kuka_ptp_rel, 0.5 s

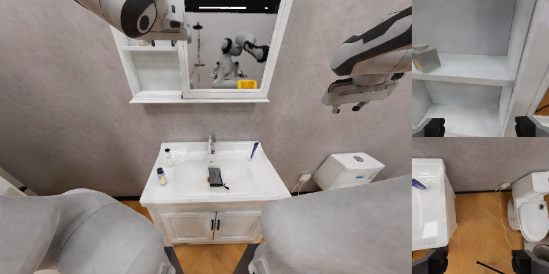R joints 2 -22 -38 -125 -21 115 22, 366 -558 429, 9 -17 -98, -9 -98 16, 60. L joints -25 -29 16 -122 39 146 8, 536 180 652, 84 11 -53, 13 -99 0, 67. Camera -98 25 612, 83 -3 -55, -3 -100 0

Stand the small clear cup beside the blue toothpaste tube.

L: PTP_REL {A1 -3.20, A2 2.93, A3 8.07, A4 11.75, A5 -7.26, A6 -5.58, A7 12.08}
L: GRIP(68.0)
